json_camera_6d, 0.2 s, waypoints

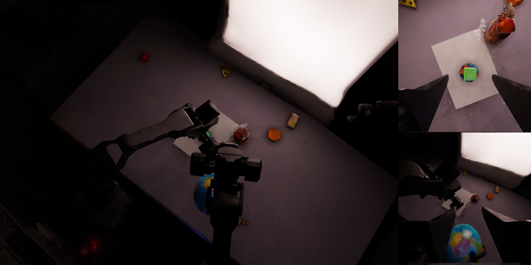R 74 64 1014, 7 -43 90, 99 10 -3, 50. L 13 -3 1278, 28 10 96, 53 81 -24, 86. Camera 1297, 0 -29 -96
{"right": {"position": [0.074, 0.064, 1.014], "rotation": [0.077, -0.898, -0.432, 0.995, 0.098, -0.027], "gripper": 0.050}, "left": {"position": [0.013, -0.003, 1.278], "rotation": [0.800, -0.575, -0.171, 0.534, 0.812, -0.237], "gripper": 0.086}}

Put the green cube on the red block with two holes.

{"right": {"position": [0.075, 0.064, 1.014], "rotation": [0.077, -0.898, -0.432, 0.995, 0.099, -0.028], "gripper": 0.050}, "left": {"position": [0.007, -0.003, 1.265], "rotation": [0.803, -0.571, -0.172, 0.529, 0.815, -0.236], "gripper": 0.086}}
